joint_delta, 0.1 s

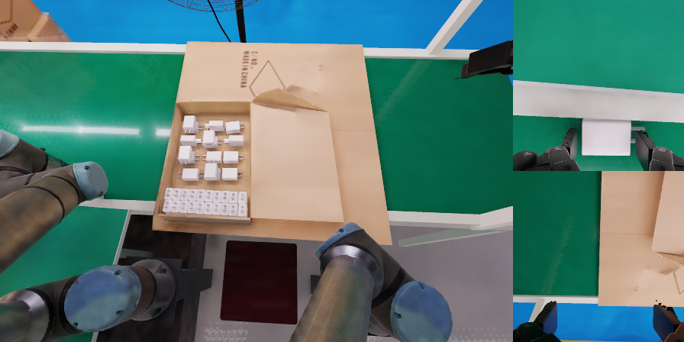R joints 45 -128 110 -96 -70 -40, 378 -362 427, 51 -1 -86, 0 100 -1, 87. L joints 107 -97 145 -139 -91 15, 262 520 27, 0 0 -100, -4 100 0, 57. Camera 70 -8 750, 36 4 -93, 5 -100 -2

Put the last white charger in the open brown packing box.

R500500500500500500501 L500502501498500500460
